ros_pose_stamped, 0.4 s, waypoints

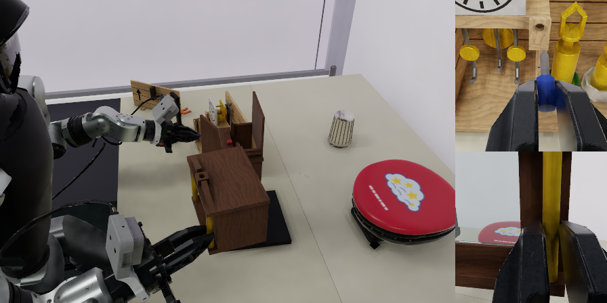R 301 -235 270, 92 29 25, 30 -95 0, 8. L 320 228 89, 93 16 -35, 17 -99 0, 9. Camera 280 -577 679, 12 77 -63, 99 -16 -1
right_pose: {position: {x: 0.3010, y: -0.2354, z: 0.2700}, orientation: {x: -0.607, y: -0.095, z: -0.780, w: 0.120}}
right_gripper: {position: 0.0083}
left_pose: {position: {x: 0.3204, y: 0.2277, z: 0.0889}, orientation: {x: -0.817, y: -0.070, z: -0.570, w: 0.047}}
left_gripper: {position: 0.0092}

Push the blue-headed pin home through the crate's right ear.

right_pose: {position: {x: 0.3004, y: -0.2345, z: 0.2693}, orientation: {x: -0.607, y: -0.093, z: -0.780, w: 0.120}}
right_gripper: {position: 0.0000}
left_pose: {position: {x: 0.3322, y: 0.2308, z: 0.0938}, orientation: {x: -0.817, y: -0.069, z: -0.570, w: 0.050}}
left_gripper: {position: 0.0000}
